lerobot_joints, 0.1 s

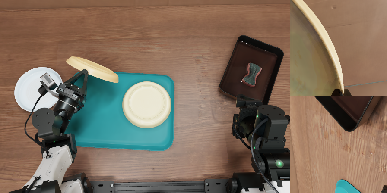R joints 0 36 31 -37 -3 90, 244 -246 170, 76 2 -65, -65 -2 -76, 70. L joints 13 70 14 60 37 -83, 338 224 227, 90 -42 7, -13 -11 99, 3. Camera 27 41 900, 33 0 -94, -2 -100 -1
{"right_j1.pos": 0.1, "right_j2.pos": 36.5, "right_j3.pos": 31.1, "right_j4.pos": -37.1, "right_j5.pos": -2.9, "right_j6.pos": 89.5, "right_grip.pos": 74, "left_j1.pos": 12.8, "left_j2.pos": 70.4, "left_j3.pos": 13.7, "left_j4.pos": 60.4, "left_j5.pos": 37.0, "left_j6.pos": -83.1, "left_grip.pos": 3}

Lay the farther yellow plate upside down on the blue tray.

{"right_j1.pos": 0.1, "right_j2.pos": 36.5, "right_j3.pos": 31.1, "right_j4.pos": -37.1, "right_j5.pos": -2.9, "right_j6.pos": 89.5, "right_grip.pos": 75, "left_j1.pos": 11.0, "left_j2.pos": 77.0, "left_j3.pos": 9.2, "left_j4.pos": 69.5, "left_j5.pos": 29.0, "left_j6.pos": -88.9, "left_grip.pos": 0}
